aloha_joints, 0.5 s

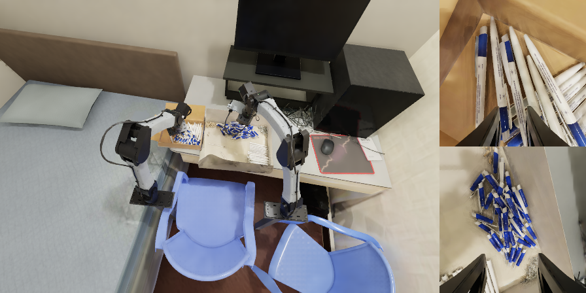R joints 31 121 118 -68 0 -40, 417 -86 422, 29 16 -94, 91 -35 22, 50. L joints -17 103 68 -40 -19 -45, 373 277 319, 32 24 -91, 51 -86 -5, 26. Camera -194 -7 1210, 48 3 -87, 10 -100 2
[-0.288, 1.799, 1.185, -0.703, -0.331, -0.780, 0.27, 0.537, 2.114, 2.060, -1.182, 0.008, -0.699, 0.51]

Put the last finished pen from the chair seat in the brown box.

[-0.263, 1.803, 1.604, -1.078, -0.309, -0.764, 0.51, 0.537, 2.114, 2.060, -1.182, 0.008, -0.699, 0.51]
